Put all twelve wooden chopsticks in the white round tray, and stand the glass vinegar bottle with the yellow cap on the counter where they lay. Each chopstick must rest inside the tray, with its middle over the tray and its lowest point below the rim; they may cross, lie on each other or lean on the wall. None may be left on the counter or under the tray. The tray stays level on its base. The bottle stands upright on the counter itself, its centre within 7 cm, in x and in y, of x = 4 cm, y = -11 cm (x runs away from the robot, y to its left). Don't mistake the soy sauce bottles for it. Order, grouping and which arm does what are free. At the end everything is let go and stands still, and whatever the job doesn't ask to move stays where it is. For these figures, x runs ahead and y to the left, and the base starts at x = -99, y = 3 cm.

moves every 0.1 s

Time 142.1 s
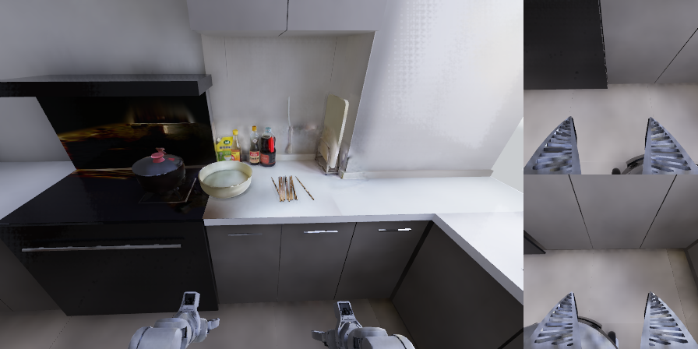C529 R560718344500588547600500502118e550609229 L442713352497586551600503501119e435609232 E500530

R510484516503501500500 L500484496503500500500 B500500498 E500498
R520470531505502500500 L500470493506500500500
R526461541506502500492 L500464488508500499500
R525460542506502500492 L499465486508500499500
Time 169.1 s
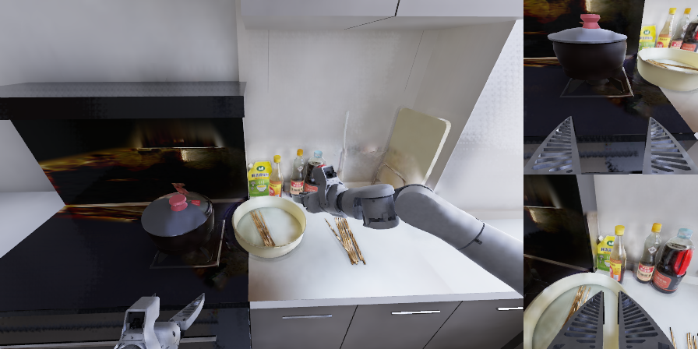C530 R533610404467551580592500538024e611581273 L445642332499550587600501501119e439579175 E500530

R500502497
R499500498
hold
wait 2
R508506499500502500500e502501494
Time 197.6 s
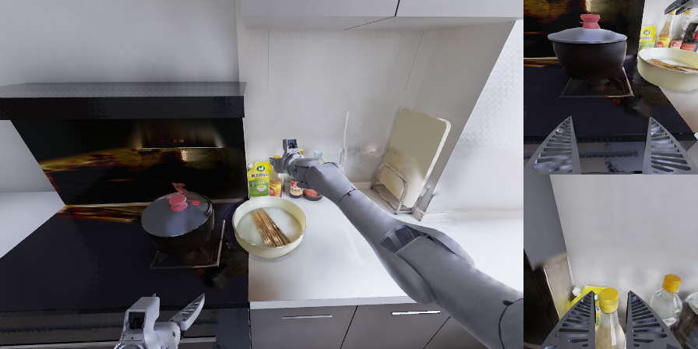C530 R518599461481532593598500520052e559578301 L445642332499550587600501501119e439579175 E500530

R497500502500499499484
R498500499500500499484
R499502499500500499484
R499502499500500500484
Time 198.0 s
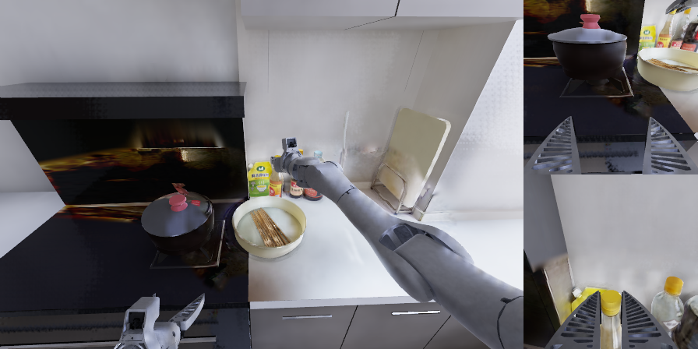C530 R518599461481532593598500520035e559577301 L445642332499550587600501501119e439579175 E500530

R499502499500500500484
R499502499500500500492
R499502499500500500492
R500495499500500500492
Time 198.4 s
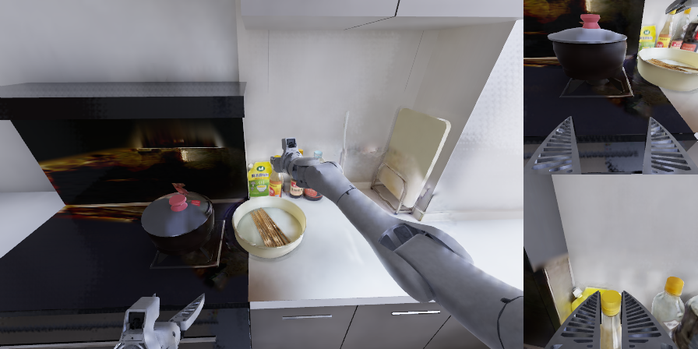C530 R518599461481532593598500520035e559577301 L445642332499550587600501501119e439579175 E500530

R500489499
R500473500
R501457502
R501445503
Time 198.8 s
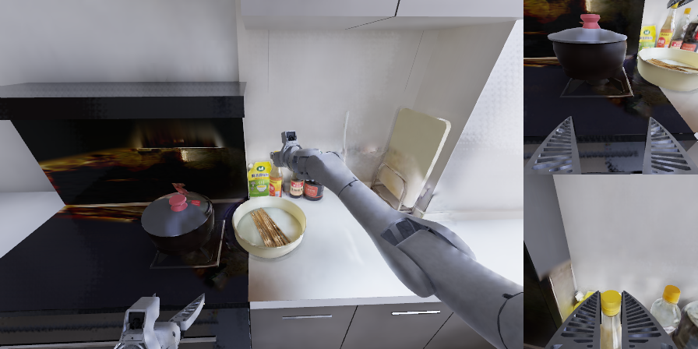C530 R517591460481533592598499520035e560575303 L445642332499550587600501501119e439579175 E500530

R501445503
R501446502
R501446502
R500463502
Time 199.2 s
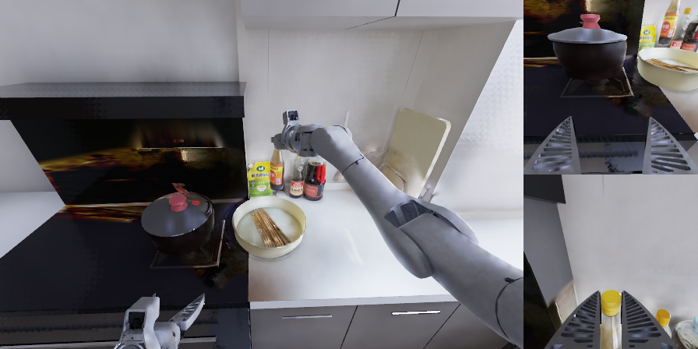C530 R518574461481533592598499520035e560569307 L445642332499550587600501501119e439579175 E500530

R499480502
R500491501
R500492501
R500492501
R500492501
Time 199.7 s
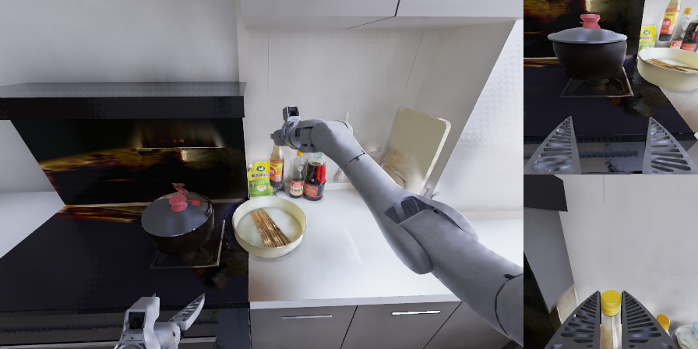C530 R518572461481533593598499520035e560568307 L445642332499550587600501501119e439579175 E500530

R500494500
R500496500
R500498500
hold
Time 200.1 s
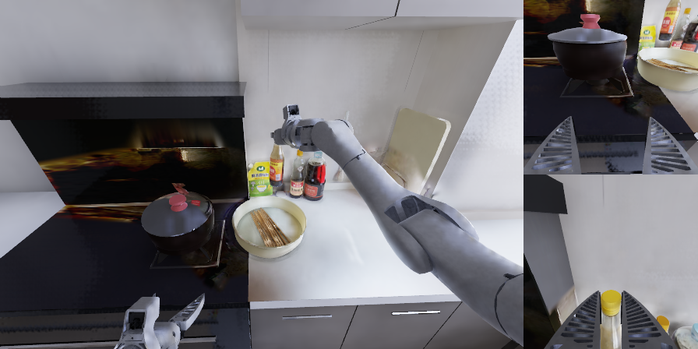C530 R518571461481532593598499520035e560568307 L445642332499550587600501501119e439579175 E500530

hold
R506502499e503503498
R523511496500503502490e510511493
R547526491499507504490e521524485
R571540484498511506490e532535475
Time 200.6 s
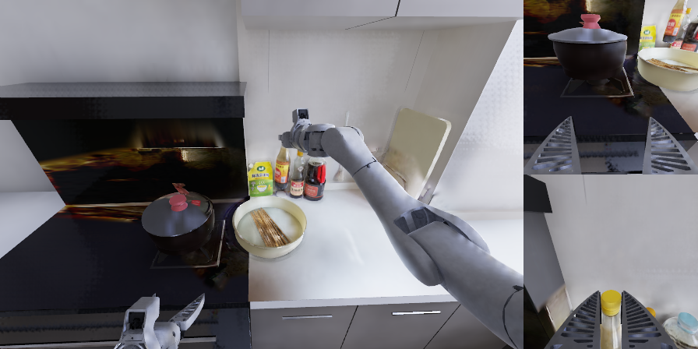C530 R529575459485531594599504514035e566574303 L445642332499550587600501501119e439579175 E500530

R589546474498514505490e540541465
R600549461499515504490e547543454
R601547449499515502490e552541443
R596541438499514499490e553534436
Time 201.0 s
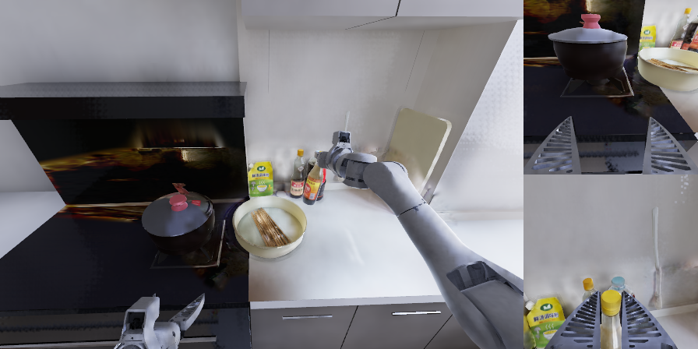C530 R568589444503531595599511494035e583588286 L445642332499550587600501501119e439579175 E500530

R583532431499512497490e552525433
R565524429499509495490e550515432
R545517431498505494490e546505436
R528511438498503494490e540497444
